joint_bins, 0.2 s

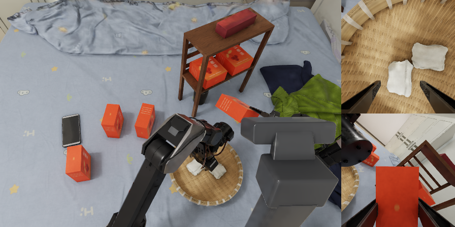R joints 32 99 -29 -70 0 -59, 388 -111 231, 80 52 -30, 54 -42 72, 48. L joints -47 126 -88 38 18 1, 287 53 59, 4 3 -100, -72 -69 -5, 67. Camera 0 194 876, 53 -4 -85, -4 -100 2

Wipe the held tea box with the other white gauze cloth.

128 128 128 128 128 128 13 128 128 128 128 128 128 178
